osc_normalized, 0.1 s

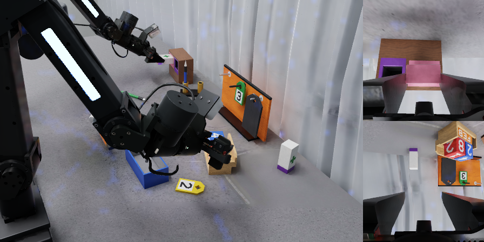R 394 -327 175, 88 20 -42, -22 97 0, 61. L 584 345 86, 82 -10 -57, 12 99 -1, 44. Camera 23 -833 611, 41 74 -53, 87 -49 0

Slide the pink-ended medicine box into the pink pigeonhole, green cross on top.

[0.000, 0.000, 0.000, 0.000, 0.000, 0.000, -0.49, 0.012, 0.004, -0.007, -0.005, -0.032, -0.018, 0.19]
